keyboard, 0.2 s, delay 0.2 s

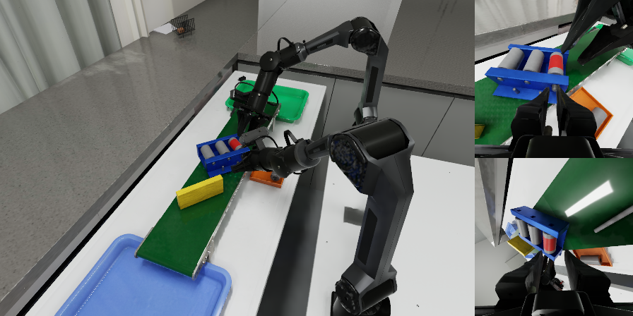R 26 548 718, -34 78 -53, 69 59 42, 38. L 28 578 638, -42 56 72, 86 0 50, 9. Camera 683, 0 67 74, 100 0 0

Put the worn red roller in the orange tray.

L> x9
